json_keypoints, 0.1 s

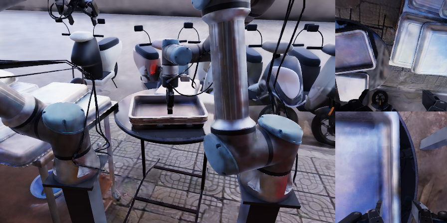R 400 33 129, -16 -1 -99, -97 -16 16, 53. L 372 376 514, 48 1 -88, 1 100 2, 88. Camera -578 -60 661, 87 9 -48, 11 -99 0
{"right": {"points": [418.7, 34.3, 247.4, 434.9, 39.2, 123.2, 364.2, 27.7, 134.7]}, "left": {"points": [314.1, 374.6, 619.0, 371.9, 429.7, 514.6, 371.2, 322.1, 512.9]}}

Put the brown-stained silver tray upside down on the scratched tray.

{"right": {"points": [415.6, 33.5, 245.2, 431.6, 38.3, 121.0, 361.4, 26.3, 132.4]}}
